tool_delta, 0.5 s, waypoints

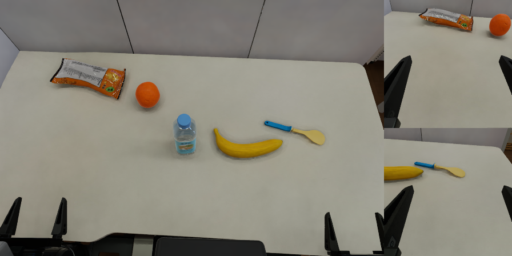R 339 550 49, 1 -2 100, 100 -7 -2, 98. L -323 544 78, 1 0 100, 100 -7 -1, 98. Camera 665, 0 90 43, 100 0 0

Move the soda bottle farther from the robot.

R501482523518481507500
